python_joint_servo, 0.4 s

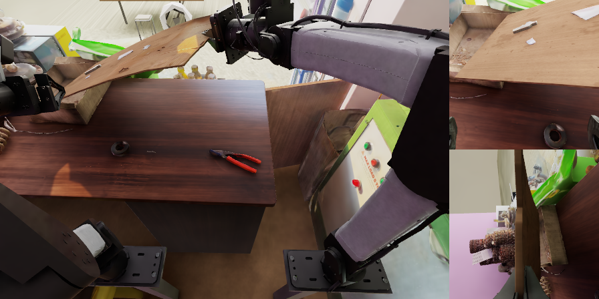R joints 27 94 78 -1 -19 80, 432 45 306, 66 70 -27, -12 -25 -96, 4. L joints 47 59 56 -35 33 22, 271 397 259, 85 12 -51, 14 -99 1, 97. Camera -96 -8 543, 62 2 -79, 2 -100 -1
right.servo_j([0.478, 1.641, 1.370, -0.014, -0.329, 1.397])
right.gripper.move(0.004)
left.servo_j([0.820, 1.021, 0.972, -0.607, 0.572, 0.387])
left.gripper.move(0.097)

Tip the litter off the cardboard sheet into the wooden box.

right.servo_j([0.576, 1.760, 1.840, -0.434, -0.163, 1.301])
right.gripper.move(0.000)
left.gripper.move(0.098)
